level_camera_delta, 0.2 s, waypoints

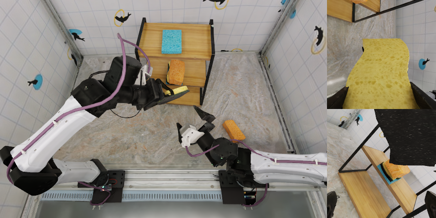R 64 600 303, -51 2 86, 61 -70 38, 95. L -14 509 336, 72 61 32, 65 -76 -1, 57. Camera 845, -3 87 49, 100 4 0

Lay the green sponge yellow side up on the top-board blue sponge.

R537531504481503506501 L501488517521487524459
